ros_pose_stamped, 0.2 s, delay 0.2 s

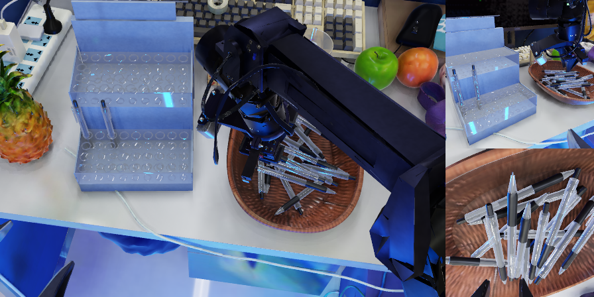R 403 -122 106, 13 -28 -95, 88 -40 24, 20. L 216 185 185, 83 -55 -2, -55 -83 -1, 88. Camera -3 -1 724, 55 -5 -83, -4 -100 4
right_pose: {position: {x: 0.4035, y: -0.1223, z: 0.1063}, orientation: {x: 0.837, y: 0.525, z: -0.018, w: 0.154}}
right_gripper: {position: 0.0205}
left_pose: {position: {x: 0.2158, y: 0.1853, z: 0.1854}, orientation: {x: 0.682, y: -0.209, z: 0.671, w: 0.201}}
left_gripper: {position: 0.0878}

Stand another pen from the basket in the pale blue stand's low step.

right_pose: {position: {x: 0.3946, y: -0.1350, z: 0.1009}, orientation: {x: 0.818, y: 0.549, z: -0.086, w: 0.145}}
right_gripper: {position: 0.0211}
left_pose: {position: {x: 0.2158, y: 0.1853, z: 0.1856}, orientation: {x: 0.682, y: -0.209, z: 0.672, w: 0.201}}
